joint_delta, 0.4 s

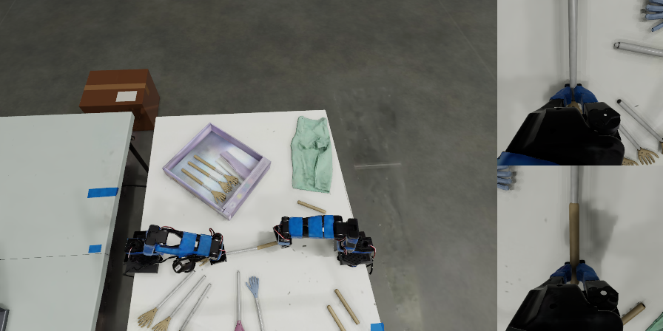R joints 8 14 2 78 -69, 26 -103 53, -1 -6 -100, 97 22 -2, 12. L joints 6 20 -1 75 -69, -33 101 41, 1 5 -100, -98 -20 -2, 8. Camera -162 14 911, 47 -1 -88, 0 -100 1

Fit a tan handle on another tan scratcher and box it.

R490444589419488488 L500500494503501492
